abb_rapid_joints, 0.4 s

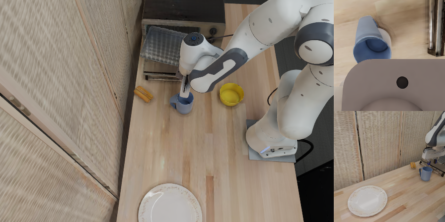R joints -9 -2 -19 -156 -2 153 29, 359 -185 151, 0 0 -100, -18 -98 0, 51. Camera 412 447 1127, 3 -45 -89, -100 -7 0
MoveAbsJ [-8.8,-2.3,-19.0,-155.6,-1.8,153.4,29.3], vmax, fine, tool0;
g_MoveTo 51.0;

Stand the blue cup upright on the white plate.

MoveAbsJ [-8.7,1.8,-18.7,-155.2,1.5,157.2,26.5], vmax, fine, tool0;
g_MoveTo 50.1;
